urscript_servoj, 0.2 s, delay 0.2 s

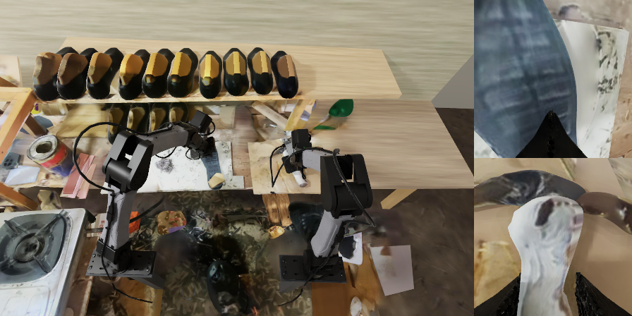R joints 6 105 56 -14 5 -15, 401 -286 21, 45 -6 -89, 29 -94 20, 43. L joints -28 127 91 -32 8 -39, 433 55 23, 25 -30 -92, 11 -93 34, 0. Camera -159 -49 917, 54 0 -84, 2 -100 2
servoj([0.1047, 1.8400, 0.9725, -0.2425, 0.0918, -0.2644]) # right
rq_move(140) # right
servoj([-0.4803, 2.2173, 1.5884, -0.5563, 0.1464, -0.6779]) # left
rq_move(255) # left

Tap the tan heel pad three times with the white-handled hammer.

servoj([0.0485, 1.6879, 1.1313, -0.5998, -0.1181, -0.2668]) # right
rq_move(255) # right
servoj([-0.4686, 2.2431, 1.5575, -0.5212, 0.1539, -0.6776]) # left
